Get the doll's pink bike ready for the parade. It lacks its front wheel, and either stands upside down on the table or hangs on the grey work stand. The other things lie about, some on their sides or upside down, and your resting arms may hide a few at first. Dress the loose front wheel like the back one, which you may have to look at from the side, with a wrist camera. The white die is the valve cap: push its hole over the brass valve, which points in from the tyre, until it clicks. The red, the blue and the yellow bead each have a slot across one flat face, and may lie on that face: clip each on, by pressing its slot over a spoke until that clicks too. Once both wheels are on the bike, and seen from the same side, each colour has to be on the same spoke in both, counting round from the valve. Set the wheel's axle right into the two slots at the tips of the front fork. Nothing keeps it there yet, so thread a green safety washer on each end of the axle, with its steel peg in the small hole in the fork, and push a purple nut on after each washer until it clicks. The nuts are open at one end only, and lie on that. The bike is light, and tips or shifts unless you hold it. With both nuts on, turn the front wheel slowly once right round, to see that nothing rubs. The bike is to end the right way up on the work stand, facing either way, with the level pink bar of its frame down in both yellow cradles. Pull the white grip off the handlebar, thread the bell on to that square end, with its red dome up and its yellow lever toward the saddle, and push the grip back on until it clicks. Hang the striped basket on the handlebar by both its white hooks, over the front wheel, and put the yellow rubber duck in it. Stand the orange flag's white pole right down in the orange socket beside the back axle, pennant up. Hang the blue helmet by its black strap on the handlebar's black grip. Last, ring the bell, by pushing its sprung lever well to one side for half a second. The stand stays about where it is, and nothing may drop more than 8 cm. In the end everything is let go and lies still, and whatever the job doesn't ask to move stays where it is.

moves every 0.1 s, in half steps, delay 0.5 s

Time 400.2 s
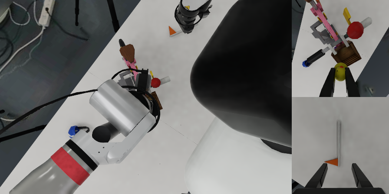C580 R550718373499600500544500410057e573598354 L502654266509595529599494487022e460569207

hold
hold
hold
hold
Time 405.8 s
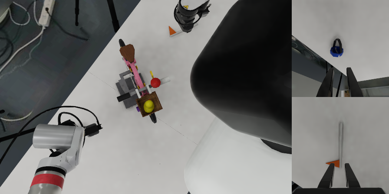C580 R550719373500600500544500410024e575600354 L430698239488599500537504407030e459595192

hold
hold
hold
hold
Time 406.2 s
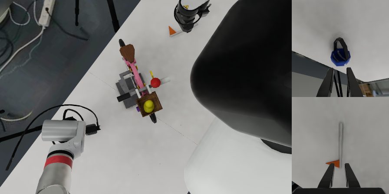C580 R550718373500600500544500410024e575600354 L423711242484599497523501403030e461605201

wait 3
L497512499498500501540
L494524499498498501540
L497532499498498501537
L497534499498498501518
L496534501500498500507
L496534498
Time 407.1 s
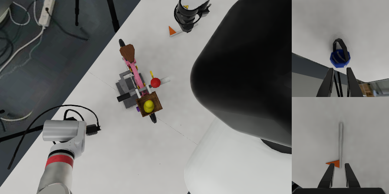C580 R550718373500600500544500410024e575600354 L423712241483599496523500403043e461607203

L496528498
L498524501
L498514504
L501504504
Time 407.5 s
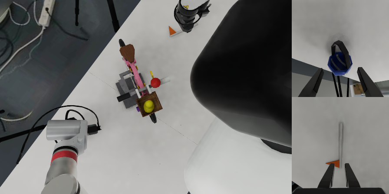C580 R550718373500600500544500410024e575600354 L422719241483598495524499403079e464612206

L501500504
hold
hold
hold
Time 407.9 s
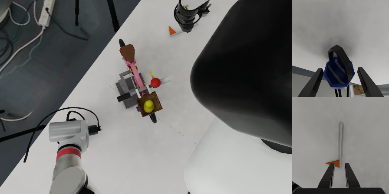C580 R550718373500600500544500410024e575600354 L421724240483598495525499403080e466616208

hold
L501500502500500500460
L500500500500500500460
L500500500500500500460
L500500500500500500460
L500500500500500500460
L500500500500500500460
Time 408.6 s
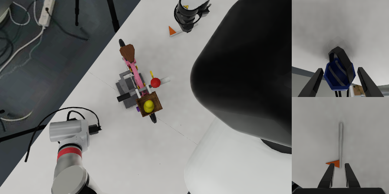C580 R550718373500600500544500410024e575600354 L421724241483598495525500403073e466616208

hold
hold
hold
hold
